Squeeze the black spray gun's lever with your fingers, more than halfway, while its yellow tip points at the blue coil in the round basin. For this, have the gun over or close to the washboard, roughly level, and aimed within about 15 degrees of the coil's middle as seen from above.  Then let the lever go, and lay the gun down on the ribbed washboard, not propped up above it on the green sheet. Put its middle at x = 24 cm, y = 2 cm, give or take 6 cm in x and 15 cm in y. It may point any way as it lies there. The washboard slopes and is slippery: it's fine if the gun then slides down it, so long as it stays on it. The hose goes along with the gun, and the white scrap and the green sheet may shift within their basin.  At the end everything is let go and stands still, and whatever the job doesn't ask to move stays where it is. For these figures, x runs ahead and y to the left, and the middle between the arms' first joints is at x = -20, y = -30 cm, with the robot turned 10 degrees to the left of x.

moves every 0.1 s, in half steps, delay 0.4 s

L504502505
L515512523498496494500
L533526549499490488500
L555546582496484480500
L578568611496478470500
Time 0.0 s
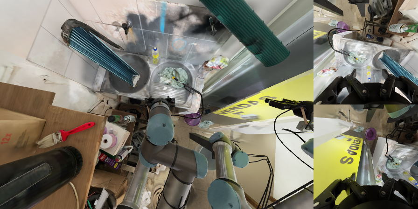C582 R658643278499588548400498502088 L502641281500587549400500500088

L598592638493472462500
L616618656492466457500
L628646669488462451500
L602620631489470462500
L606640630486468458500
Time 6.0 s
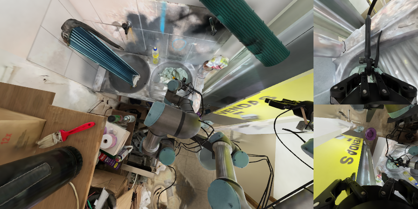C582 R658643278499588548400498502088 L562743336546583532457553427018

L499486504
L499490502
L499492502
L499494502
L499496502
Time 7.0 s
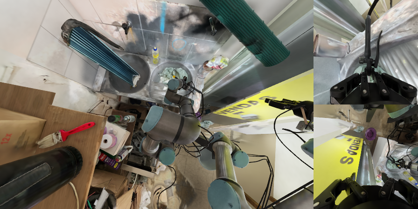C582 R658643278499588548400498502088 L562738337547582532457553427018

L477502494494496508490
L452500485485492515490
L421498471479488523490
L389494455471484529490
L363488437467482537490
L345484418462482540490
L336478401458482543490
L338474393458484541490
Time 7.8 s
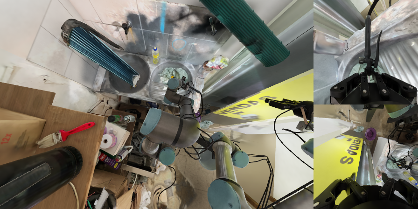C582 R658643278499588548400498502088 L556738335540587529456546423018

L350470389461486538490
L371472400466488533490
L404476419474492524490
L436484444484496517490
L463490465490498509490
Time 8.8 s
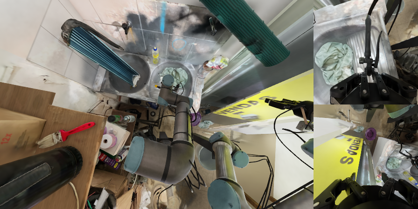C582 R658643278499588548400498502088 L521731313507600503459506409018

hold
hold
hold
hold
R498504507500498500500
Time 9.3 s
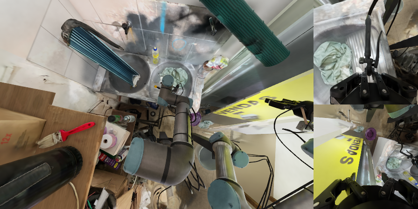C582 R658643278499588548400498502088 L520731312507600503459505409018

R492512523500492500500
R481528551502482499500
R466550583501470498500
R440574617501458498500
R408600643503448497500
R367626661503438497500
R385606627503450497500
R345626628504444499500
R304646621504438499500
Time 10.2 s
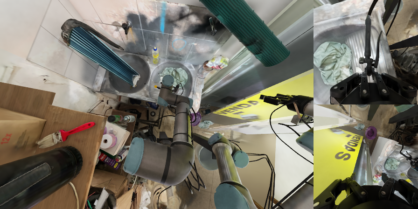C582 R654649290493588548401499488088 L521731312507600503459505409018

R335620593504450499500
R291646583504442499500
R341610554504458499500
R294636543504448499500
R253660523504440499500
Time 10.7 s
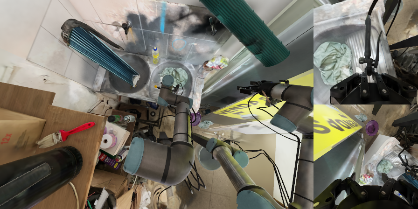C582 R631668310480587546409501459088 L521731312507600503459505409018

R293634512504452499500
R261654487504446499500
R324614482502460499500
R297630459504454499500
R282640436504450499500
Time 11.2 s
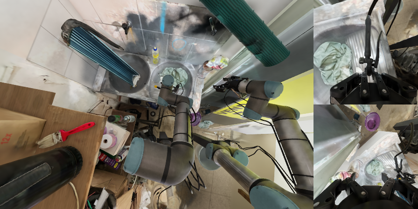C582 R601688318469586541423502436088 L521731312507600503459505409018

R323614441502460499500
R320618423502458501500
R334612415502462501500
R350604412502464501500
R381584426502472499500
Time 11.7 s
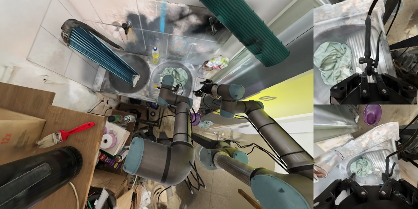C582 R570707313460585534441504419088 L521731312507600503459505409018

R420558446502480499500
R453534468502488499500
R476518482500494500500
R489510491
R494506495
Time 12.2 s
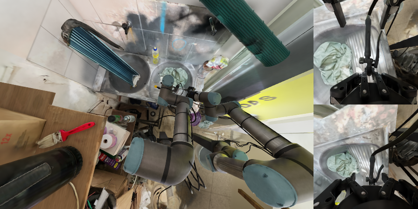C582 R548722302454585527456505410088 L521731312507600503459505409018

R497504497
hold
hold
hold
hold
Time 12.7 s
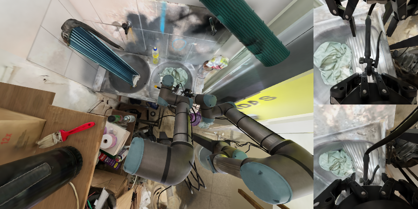C582 R545724300454585526459505409088 L521731312507600503459505409018

hold
R499504502
R497510505
R493514506
R492516509
R492516509
R492514509
R494512508
R494510508
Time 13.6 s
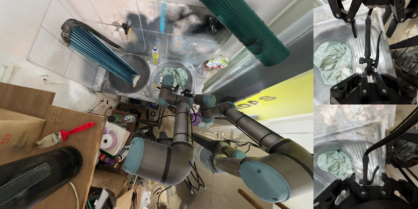C582 R544726300454585525459505409088 L521731312507600503459505409018

R494510508
R495508506
R495508506
R495508506
R495506506
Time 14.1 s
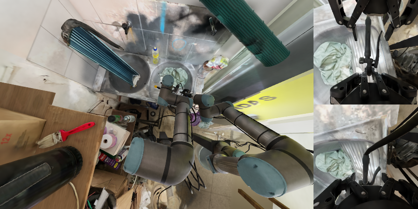C582 R543728301454585525459505409088 L521731312507600503459505409018

R495506506
R495506506
R495506506
R495506506
R497506505
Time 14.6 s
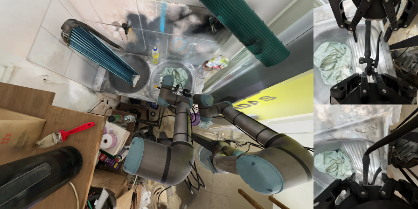C582 R543729301454585525459505409088 L521731312507600503459505409018

R497506505
R497504505
R495504506
R495504506
R497504505502500499460
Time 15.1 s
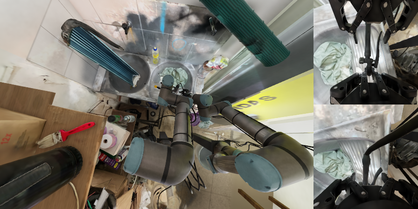C582 R542731302454585525459505409088 L521731312507600503459505409018

R499502504502500499460
R499500502502500499460
hold
R499500502500500500460
R501500502500500500471
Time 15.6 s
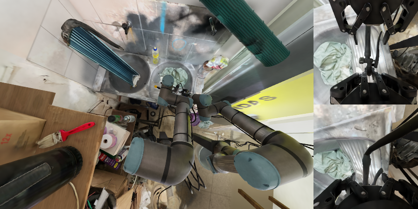C582 R542731302454585526459505409088 L521731312507600503459505409018

R501500502500500500486
R501498502500500500487
R500498500500500500490
hold
hold
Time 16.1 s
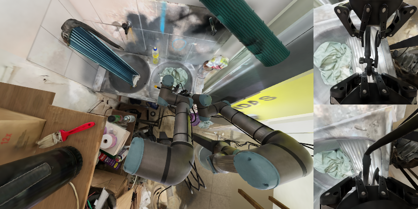C582 R542732302454585526459505409044 L521731312507600503459505409018

hold
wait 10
R500500500500500500540
R500500500500500500540
R500500500500500500540
R502498499500500500540
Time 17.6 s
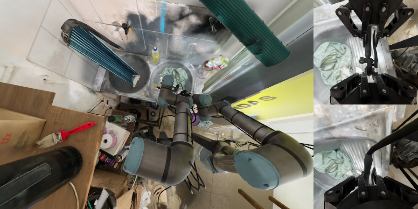C582 R542731302454585526458505409034 L521731312507600503459505409018

R506494500500500500540
R510490497500500500530
R515480496500500500515 L497506497495496504490
R519472493500500500514 L494512493490490507490
R520466490500500500510 L491520492484486509490
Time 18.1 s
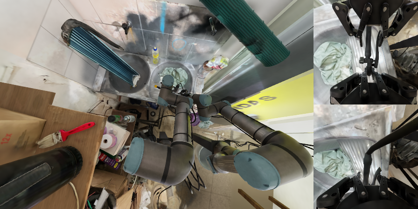C582 R541731302454585526459505409073 L521731312507600503459505409018

R520464490 L491522492482484511490
R522462490 L491524490481484512490
R522462490 L491526490481484514490
R523462487 L491526490481482514490
R521464488 L491526490481484514490
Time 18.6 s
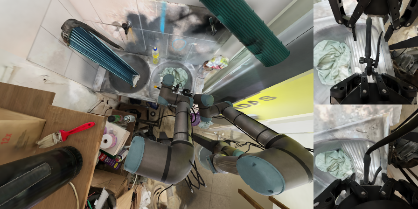C582 R544727301454585526459505409088 L520733312504600499463500407018

R523462487 L491526492481482512490
R524462489 L491524492481482512490
R524462489 L491524492481482512490
R522462490 L491524492481484514490
R522464490 L491524492482486511490
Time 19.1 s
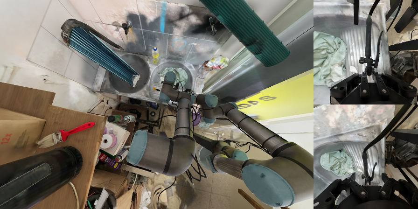C582 R547721299454585526459505409088 L518736310498599489471489405018

R520468490 L492522494484488511490
R518470491 L494522493486490510490
R516474491 L494520495488490508490
R514476492 L496518495490492507490
R513478494 L497516497491492507490
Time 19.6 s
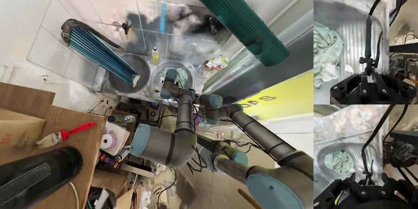C582 R550716297454585526459505409088 L517740309493598479480478404018

R511482495 L497514497493494504490
R511484495 L498514499495496504490
R509486495 L498516499
R509486495 L500516500
R510488497 L500516500
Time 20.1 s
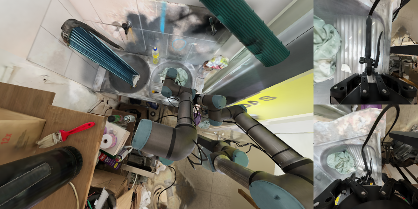C582 R552711296453585526459505409088 L516743308491596473486472405018

R508488498 L500516500
R508490498 L500514500
R508492498 L499514498
R506492498 L498514499
R506494498 L498512499
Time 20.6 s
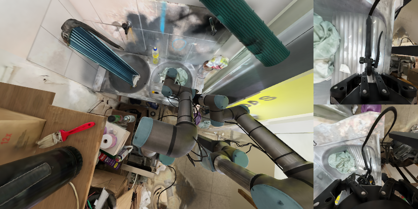C582 R553709295453585526459505409088 L516744308490596472487471405018

R506494498 L498512499
R506494498 L499510498
R506494498 L499510498
R506494498 L499510498
R506494498 L499510498
